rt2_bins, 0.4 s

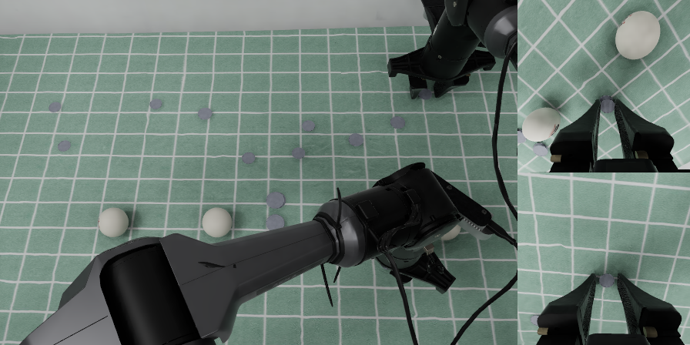R 510 -241 14, 14 1 -99, 6 -100 0, 33. L 238 -155 17, 11 -7 -99, -67 -74 -2, 20. Camera 10 -13 689, 47 4 -88, 0 -100 -4

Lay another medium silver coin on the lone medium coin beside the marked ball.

0 129 128 129 128 128 128 172 129 127 129 128 128 128 220
